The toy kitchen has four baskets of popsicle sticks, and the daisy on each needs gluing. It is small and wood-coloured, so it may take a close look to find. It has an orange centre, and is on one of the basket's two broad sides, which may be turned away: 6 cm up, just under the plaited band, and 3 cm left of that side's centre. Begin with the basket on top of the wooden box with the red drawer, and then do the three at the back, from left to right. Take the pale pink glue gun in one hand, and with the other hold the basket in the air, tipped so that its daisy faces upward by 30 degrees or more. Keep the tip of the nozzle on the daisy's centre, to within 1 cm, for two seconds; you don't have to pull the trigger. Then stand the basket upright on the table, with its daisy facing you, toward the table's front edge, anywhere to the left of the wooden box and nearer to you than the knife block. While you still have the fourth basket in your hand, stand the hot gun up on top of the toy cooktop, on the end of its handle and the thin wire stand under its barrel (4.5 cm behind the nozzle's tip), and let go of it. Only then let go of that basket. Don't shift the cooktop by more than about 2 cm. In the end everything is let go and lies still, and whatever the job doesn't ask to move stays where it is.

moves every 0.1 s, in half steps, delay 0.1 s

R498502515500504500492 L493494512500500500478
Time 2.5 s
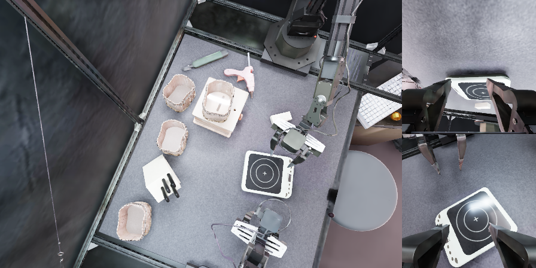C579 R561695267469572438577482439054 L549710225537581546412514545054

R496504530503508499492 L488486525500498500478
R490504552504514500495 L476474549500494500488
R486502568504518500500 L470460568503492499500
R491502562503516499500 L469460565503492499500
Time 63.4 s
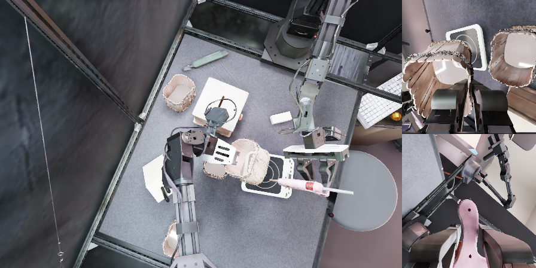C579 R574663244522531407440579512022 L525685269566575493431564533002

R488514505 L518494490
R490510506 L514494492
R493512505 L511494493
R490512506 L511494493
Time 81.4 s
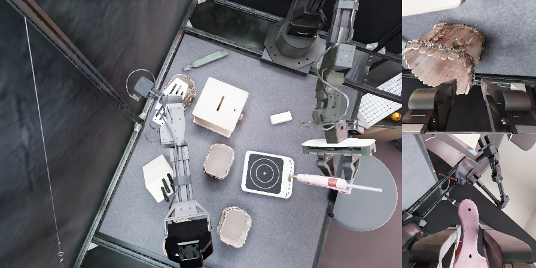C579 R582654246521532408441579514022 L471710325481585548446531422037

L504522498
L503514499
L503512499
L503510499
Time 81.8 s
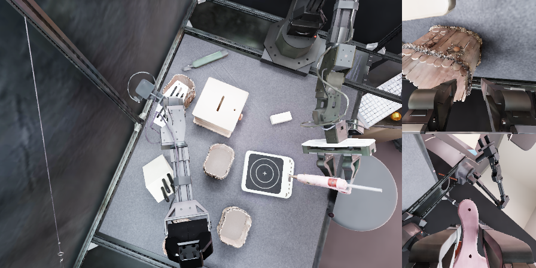C579 R582654246521532408441579514022 L471712325481585548446532422037

L503510499
L503508499
L504508500
L502508501
L502508501
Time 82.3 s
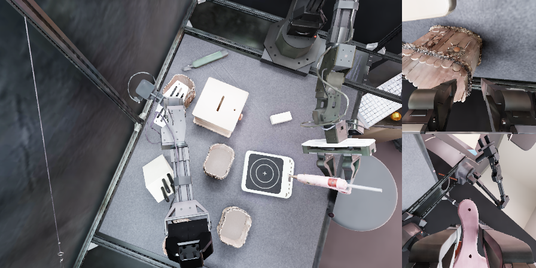C579 R582654246521532408441579514022 L471712325480585548446532422037

L500508500497500501463
L500506500499500502463
L502502501500500500478
L501500503
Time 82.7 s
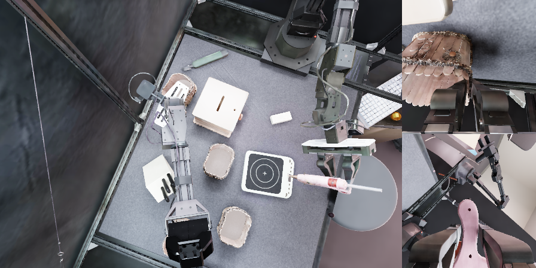C579 R582654246521532408441579514022 L471713325480586547446531422003

hold
hold
L497496501
hold
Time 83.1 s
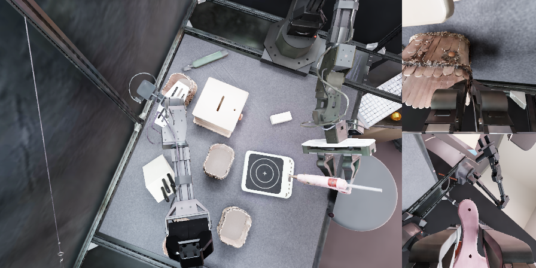C579 R582654246521532408441579514022 L471713325480586547446531422003

hold
L498484499
L499472497
L500444493
L500416488
L499410490
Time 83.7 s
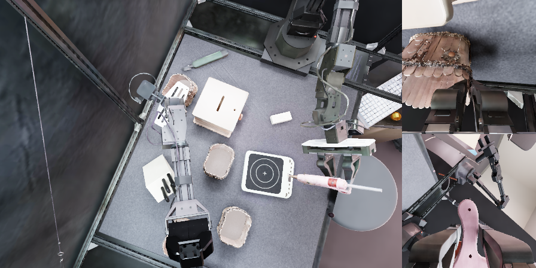C579 R582654246521532408441579514022 L471711323481587545446529421003

L500400488506500501498
L500400484
L502392480
L501414487
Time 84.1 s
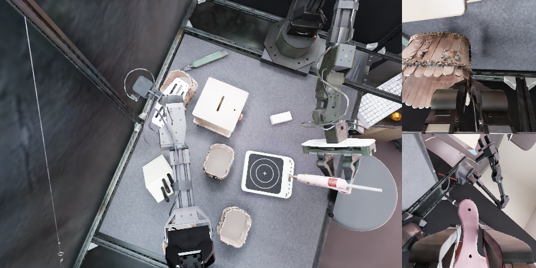C579 R582654246521532408441579514022 L472699321481587546446529421003

L506418482
L511414474501500498498
L513412470
L529426459498498492498
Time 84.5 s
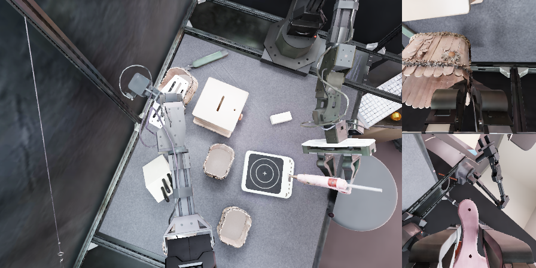C579 R582654246521532408441579514022 L472688317481587545447529421003

L545442450495496488498
L548458449494496487498
L554478443490496485498
L556490436487496483498
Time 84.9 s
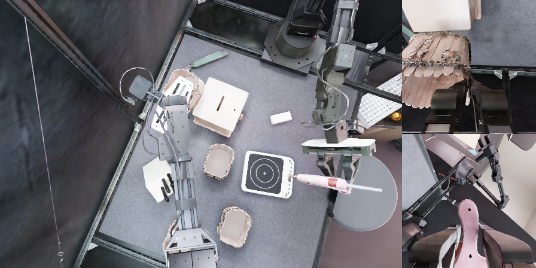C579 R582654246521532408441579514022 L479680310486590542450530419003

L559496430485494482498
L543496451490496489498
L544496452490498489498
L551498444486496487498
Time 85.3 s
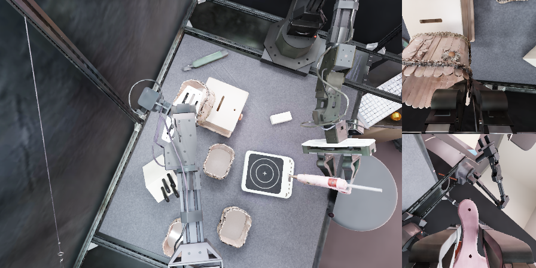C579 R582654246521532408441579514022 L487679301493593535455528415003

L560500433484496484498
L545498450488498488498
L544502449486498487498
L549504440485496486498
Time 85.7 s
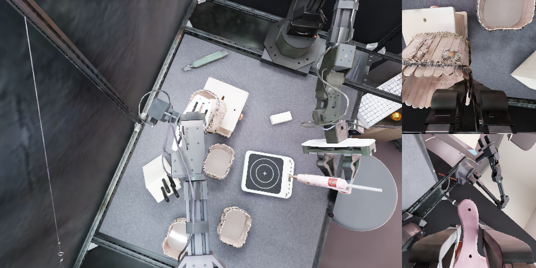C579 R582654246521532408441579514022 L495679293499596528458525413003

L558504432481496484498
L545502450487498490498
R497504498 L544502449485498489498
R492510498 L549504440484498488498
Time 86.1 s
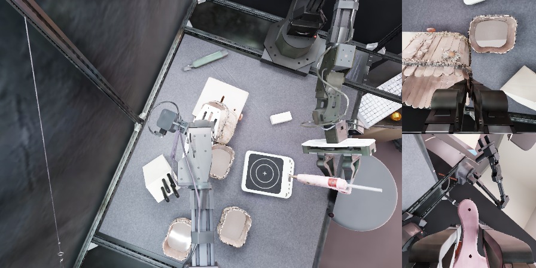C579 R582653246521532408441579514022 L503679284506598520462521410003

R488514497 L559506430480498486498
R487516499 L546506448484500491498
R476530498 L545506447484500491498
R467542497 L545508438482498492498
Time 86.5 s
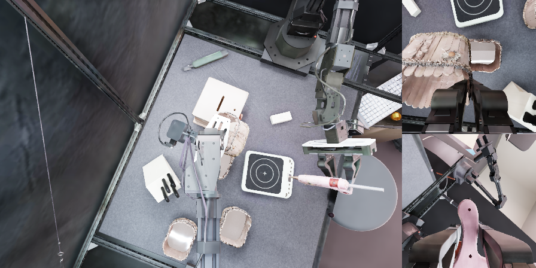C579 R583653246522530407440579511022 L511679275512599512463515408003

R461548496 L555508430479498488498
R469540498 L545506447484500491498
R473538498 L537506452485500494498
R475538499 L534508453485498494498
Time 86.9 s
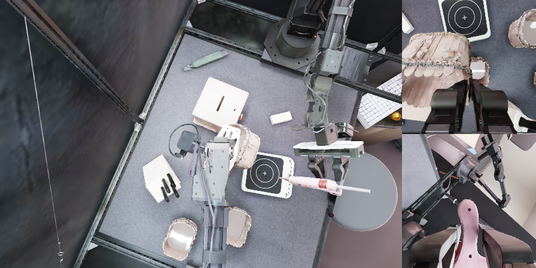C579 R578657245522530407440579512022 L518679267517598503464509407003

R472538500 L534508453485500494498
R472534500 L531508458487500495498
R477532500 L526508464489500496498
R481528501 L519510472489500496498
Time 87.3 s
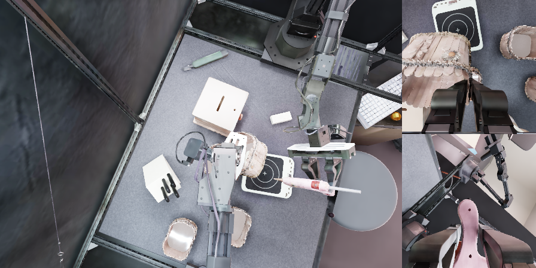C579 R575660245522530407440579512022 L523679261520598498465505407003

R483528502 L515508474490500497498
R484526500 L514510476489498498498
R483526502 L514508476491498499498
R483526502 L515508474492500498498
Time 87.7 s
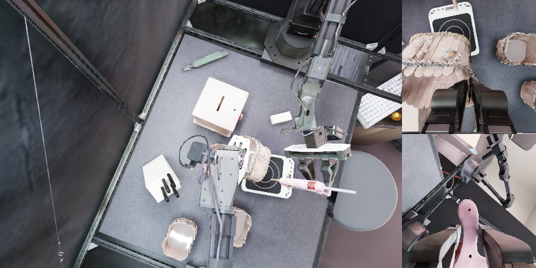C579 R574662245522530407440579512022 L526680258521598495465503406003

R483524502 L514508476492500498498
R486524501 L512508479492500498498
R487520502 L507508483492500498498
R489518503 L505508487494500499498
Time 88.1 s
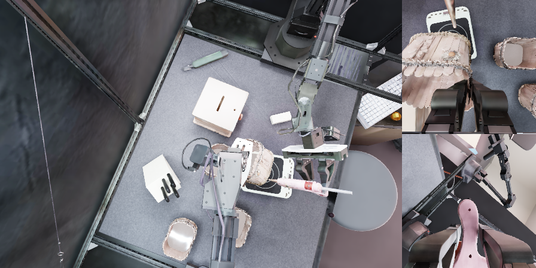C579 R573663244522530407440579512022 L527680256522597493464501407003

R491516504 L503508488
R491516504 L502508489
R490518501 L502508489
R492514502 L502506492
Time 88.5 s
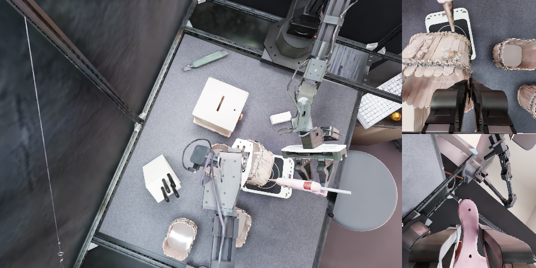C579 R573664245522531407441579512022 L528680256523597492464501407003

R496508502 L503504495
L502504497
hold
hold
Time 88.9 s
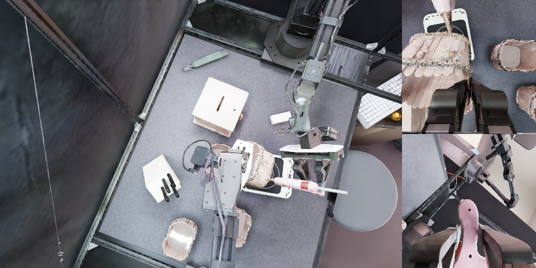C579 R572665245522532408441580513022 L528680255523597491464500407003

hold
R496504500
R492506502
R488510505
R486510504
R486510504
R491510504
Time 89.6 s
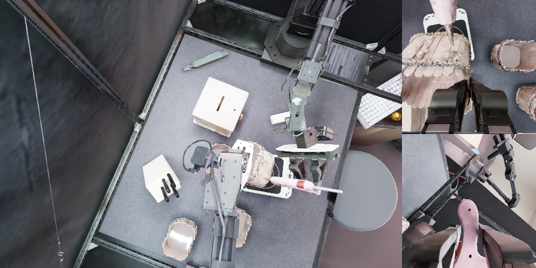C579 R569667245521532408441579513022 L528680255523597491465500407003

R491508504
R491508504
R495504501
hold
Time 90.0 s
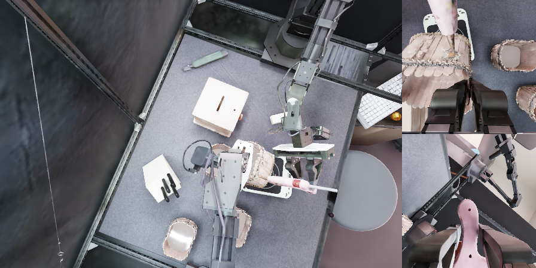C579 R568668246521532408441579514022 L528680255523597491465500407003

hold
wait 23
R510488499
R522472494
R535458492 L497500485497498505498
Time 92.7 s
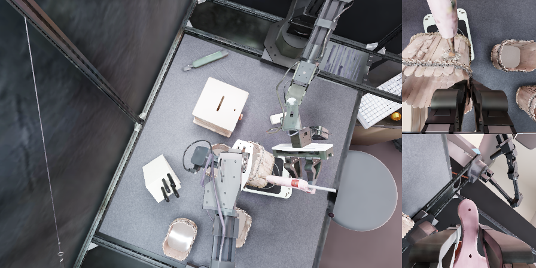C579 R568669246521533408442580516022 L528680255523597491465499407003

R543442490 L496498472495498509498
R530448492494498503490 L495494446494498518498
R514462496494498503490 L492488426493500524498
R504472498 L493488436495500520498
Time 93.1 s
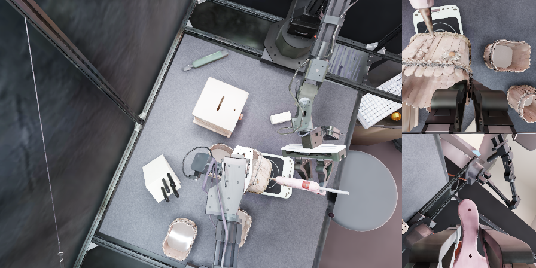C579 R573665245521534408441579515022 L527681249516598487467493406003

R501472498 L498490436498500524498
R501474498 L500494428499500530498
R501474498 L505494429500502528498
R501480498 L519496432504504528498
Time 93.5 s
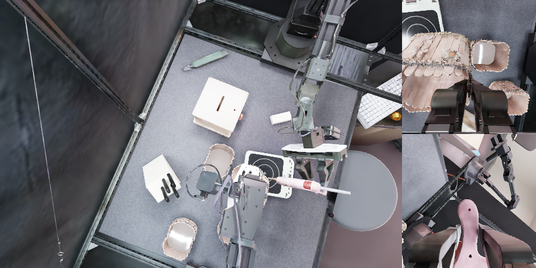C579 R573664245521533408441579515022 L527680236501599484469486406003

R501488498 L529498434508504530498
R503494499 L535500440507506527498
R499508502 L543502442511508525498
R499520506501498498490 L547504444513506526498
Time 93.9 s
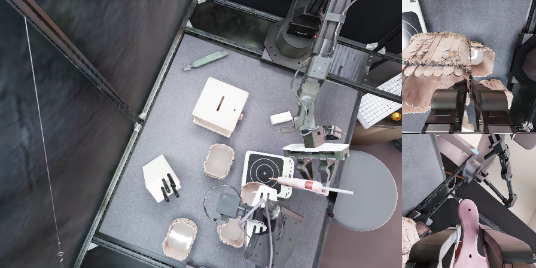C579 R573662245521531407441579513022 L533680224483598489471484406003

R497532510504496498490 L551504444515506525498
R488558516506496494490 L554506443516510523498
R479582520509496493490 L553506445520510521498
R475594523510496492490 L548506449518510520498
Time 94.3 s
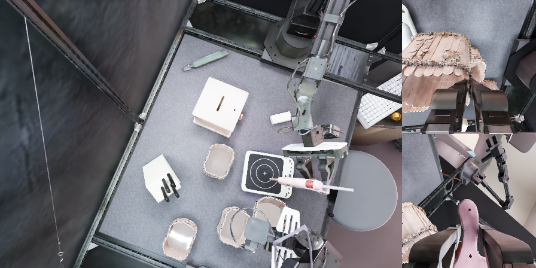C579 R574665246525530408441580510022 L542681214471596498470489405003

R476598525507500488490 L538514462517510515498
R477600528503504488490 L525524473514508513498
R476604530503508488490 L520532482512506512498
R480576523504508489490 L512526488507504509498
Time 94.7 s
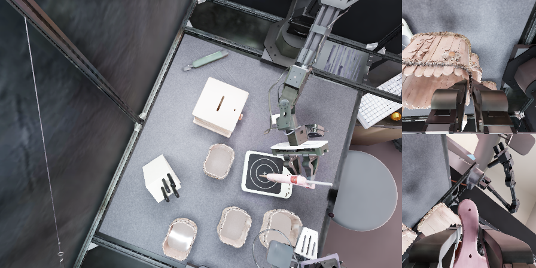C579 R570678249527530408444582510022 L549683207465593509466496406003

R480576523504510493490 L510532492506504506498
R480584526504514498490 L505542496506504506498
R477598531503518499490 L505550496506504506498
R482576527504514498490 L504538498503504506498
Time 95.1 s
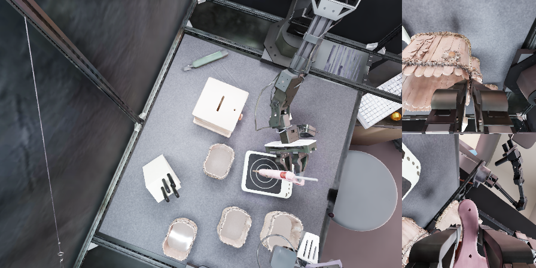C579 R567689252522528407445583512022 L551688205463592513465499406003

R485576526505514499490 L500542500501502505498
R484584528505516503490 L499548502504502505498
R487590530505516503490 L497552501504504505498
R495566525504512500490 L499538502502504504498
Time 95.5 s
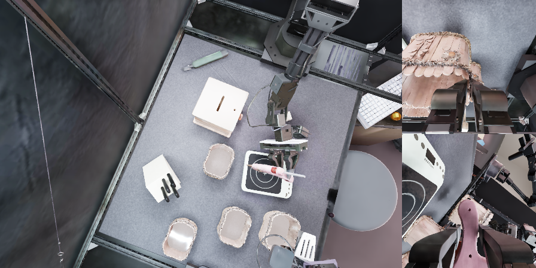C579 R563699255512528405444581517022 L551695205462591515464500407003

R502556520505508499490 L497538501
R506554517505504499490 L496540502
R506552517507504500490 L496540502
R506548517506502501490 L496536502501502505498
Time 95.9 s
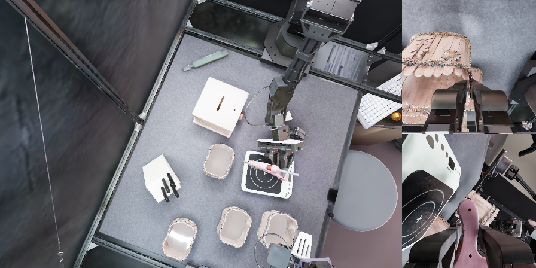C579 R562706256507528404445581520022 L552701205462591516463501407003

R506542517 L496528502501502505498
R507536516 L495524501
R508530514 L495522501
R507530516 L496522500
